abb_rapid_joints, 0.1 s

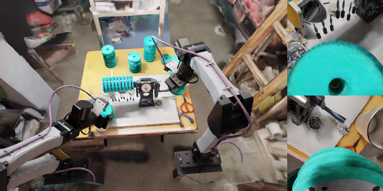R joints 12 94 89 -79 -2 -23, 307 -235 204, 10 7 -99, 57 -82 1, 87. L joints -37 61 22 -3 1 2, 237 124 105, 58 -48 -66, -64 -77 0, 81. Camera -129 -49 878, 50 -3 -87, -7 -100 -1
T_ROB_R: MoveAbsJ [12.3,94.0,89.3,-78.6,-2.4,-22.6], vmax, fine, tool0;
T_ROB_R: g_MoveTo 86.7;
T_ROB_L: MoveAbsJ [-37.3,60.6,22.2,-3.1,1.3,1.6], vmax, fine, tool0;
T_ROB_L: g_MoveTo 81.0;

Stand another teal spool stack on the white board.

T_ROB_R: MoveAbsJ [16.0,89.9,81.0,-74.6,-3.6,-26.7], vmax, fine, tool0;
T_ROB_R: g_MoveTo 54.2;
T_ROB_L: MoveAbsJ [-41.6,69.0,24.6,3.9,-1.3,-0.8], vmax, fine, tool0;
T_ROB_L: g_MoveTo 54.0;
